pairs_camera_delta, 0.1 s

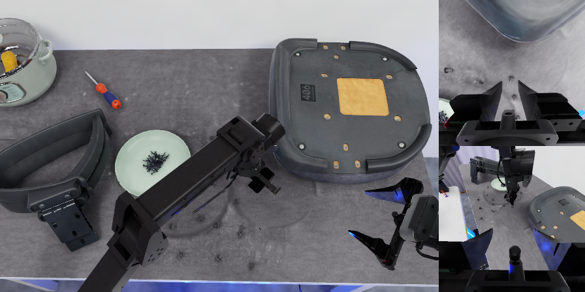R 280 131 684, -67 -11 74, 52 -78 36, 87. L 77 78 872, 14 38 92, 69 62 -36, 34. Camera 850, -2 -49 -87

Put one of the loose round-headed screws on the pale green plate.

R: position x=-6 y=+9 z=-4 rotation rx=-2.6 ry=-1.8 rz=+1.1 grip=+1 | L: position x=+1 y=+0 z=-2 rotation rx=-0.3 ry=+0.5 rz=-0.1
